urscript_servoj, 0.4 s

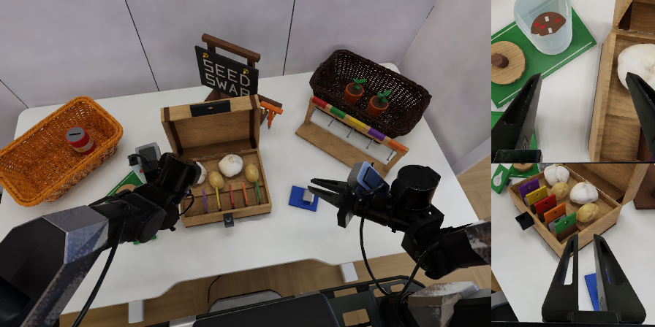R joints 12 91 -5 -63 36 -13, 262 -179 183, 62 72 -31, 76 -65 0, 16. L joints -38 117 -59 1 31 -40, 368 139 109, 68 11 -72, 15 -99 -1, 76. Camera 45 7 757, 46 -9 -89, -18 -98 0
servoj([0.2089, 1.5801, -0.0839, -1.0927, 0.6329, -0.2300]) # right
rq_move(214) # right
servoj([-0.6680, 2.0344, -1.0222, 0.0105, 0.5367, -0.6909]) # left
rq_move(59) # left

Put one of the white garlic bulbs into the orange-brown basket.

rq_move(216) # right
servoj([-0.7981, 2.1404, -1.1979, 0.1412, 0.6567, -0.8579]) # left
rq_move(58) # left
